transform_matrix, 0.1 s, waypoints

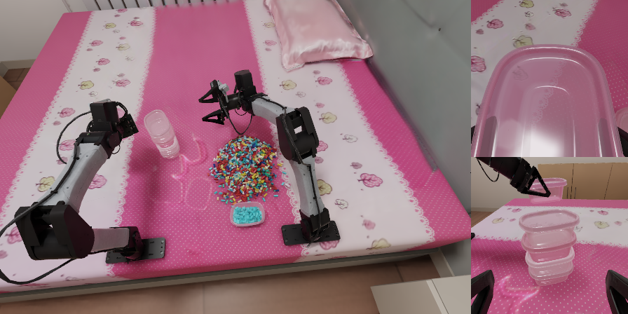R 447 36 279, -13 99 -11, 99 13 -1, 97. L 383 352 290, 73 33 -59, 39 -92 -3, 87. Camera -183 -38 919, 53 -3 -85, -9 -100 -2
right matrix: -0.008 0.992 -0.125 0.447 0.114 0.126 0.986 0.036 0.993 -0.006 -0.114 0.279; gripper: 0.097
left matrix: 0.554 0.391 0.735 0.383 0.213 -0.920 0.330 0.352 0.805 -0.026 -0.593 0.290; gripper: 0.087

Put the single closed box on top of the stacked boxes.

right matrix: -0.009 0.992 -0.123 0.447 0.117 0.124 0.985 0.036 0.993 -0.005 -0.117 0.280; gripper: 0.098
left matrix: 0.596 0.367 0.714 0.392 0.183 -0.928 0.325 0.292 0.782 -0.063 -0.620 0.314; gripper: 0.085
